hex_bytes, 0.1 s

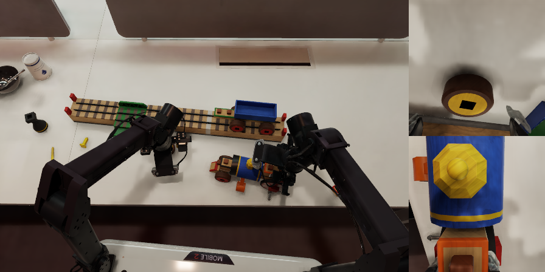R 200 764 260, -27 96 7, 24 0 97, 31. L -129 825 363, -2 96 26, -100 1 -10, 71. Camera 878, 0 90 44, 100 0 0

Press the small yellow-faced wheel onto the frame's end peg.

800800800800800800FFF8048038528008008002E7
